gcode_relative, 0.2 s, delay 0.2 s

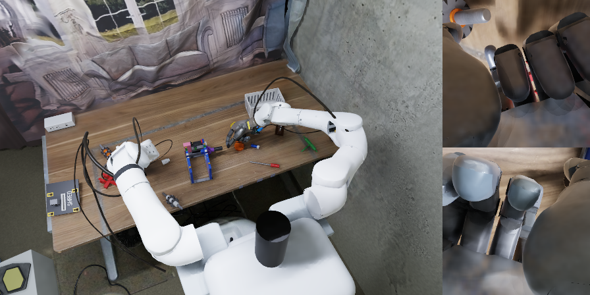R 525 -132 76, -45 64 -63, -67 22 71, 29, tips -50 -146 232, -47 -183 231, -8 -128 156, 13 -124 144, 20 -139 139. L 647 411 48, 69 3 -72, -46 79 -40, 31, tips -54 151 225, -52 189 225, -16 144 139, 0 148 130, 17 150 127. Camera -195 170 1238, 52 -19 -83, -34 -94 0

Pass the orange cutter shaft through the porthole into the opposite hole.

T1 G91 G1 X0.0 Y0.0 Z0.0 A0.0 B0.0 C0.0 S31.8
T2 G91 G1 X3.6 Y-1.6 Z-6.2 A0.0 B0.0 C0.0 S34.0
